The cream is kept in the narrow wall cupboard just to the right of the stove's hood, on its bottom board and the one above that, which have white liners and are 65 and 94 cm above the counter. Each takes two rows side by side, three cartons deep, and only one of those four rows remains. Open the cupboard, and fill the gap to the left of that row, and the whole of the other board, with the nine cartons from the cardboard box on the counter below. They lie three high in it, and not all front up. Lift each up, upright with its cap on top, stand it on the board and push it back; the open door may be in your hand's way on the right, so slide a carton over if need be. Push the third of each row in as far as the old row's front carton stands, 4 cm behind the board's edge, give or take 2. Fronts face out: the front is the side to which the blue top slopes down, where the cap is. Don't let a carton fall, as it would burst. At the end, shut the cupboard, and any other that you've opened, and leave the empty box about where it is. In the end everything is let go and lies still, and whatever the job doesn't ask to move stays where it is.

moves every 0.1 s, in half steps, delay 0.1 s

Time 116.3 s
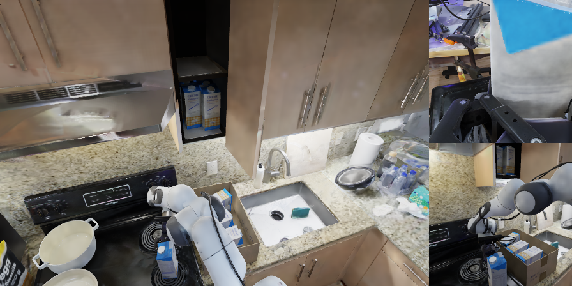C535 R444770399508528404400501492066e483677387

R484514481490506501490
R484514480490506501490
R485514483492504500490
R487514485494504500490
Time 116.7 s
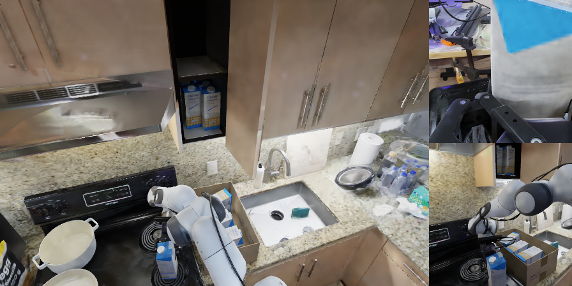C535 R444770399507527404400501493066e483677387

R489514484494504500490
R489514484494504500490
R489514484494504500490
R497506497500500500520
R504498507504498499520
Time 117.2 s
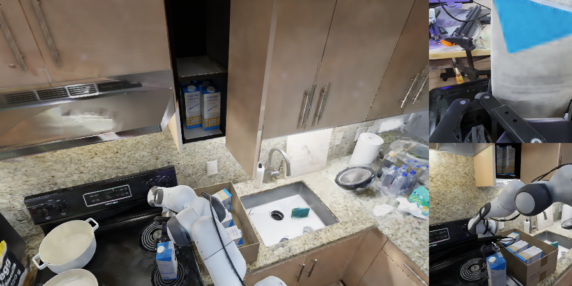C535 R444770399507527404400501493066e483677387

R502486537518498499520
R500476566534498501513
R498462584546494502500
R498452590552492502500
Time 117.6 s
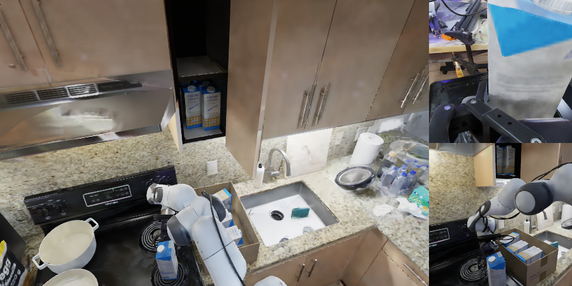C535 R442768405507536407400500492086e483674386

R493448564548478501500
R489454534541466499500
R483470507532454497500
R479484493524448497500
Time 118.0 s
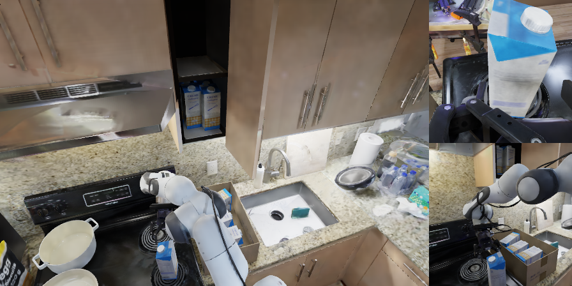C535 R440758413517554418402501480086e482667382

R480496489518446497500
R484498488512444497500
R490498486507444496500
R494496487503444495500
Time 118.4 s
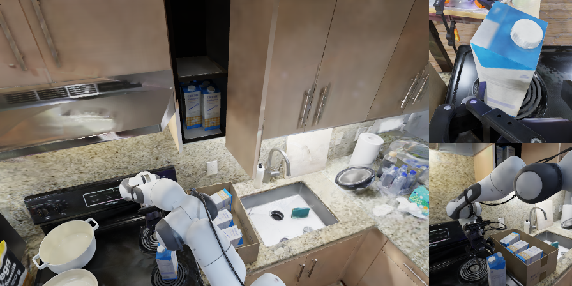C535 R435756410539560430411504454086e475666376

R496498487498444494500
R496500487498444494500
R492502488496444493500
R490500488496444493500
